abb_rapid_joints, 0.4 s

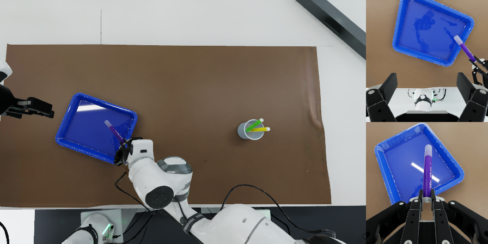R joints 28 19 23 -115 -39 171 45, 432 197 154, 39 52 -76, 68 -72 -14, 17. L joints -3 -1 -3 -88 -1 81 -3, 516 382 364, -14 -1 -99, 0 -100 1, 87. Camera 442 -23 870, 10 -3 -99, -1 -100 3
T_ROB_R: MoveAbsJ [28.3,18.6,23.0,-114.9,-39.1,171.2,45.3], vmax, fine, tool0;
T_ROB_R: g_MoveTo 16.8;
T_ROB_L: MoveAbsJ [-3.2,-1.1,-3.1,-88.4,-0.6,80.8,-3.3], vmax, fine, tool0;
T_ROB_L: g_MoveTo 87.2;

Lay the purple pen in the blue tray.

T_ROB_R: MoveAbsJ [40.9,40.4,17.6,-88.2,-47.3,169.1,37.2], vmax, fine, tool0;
T_ROB_R: g_MoveTo 0.0;
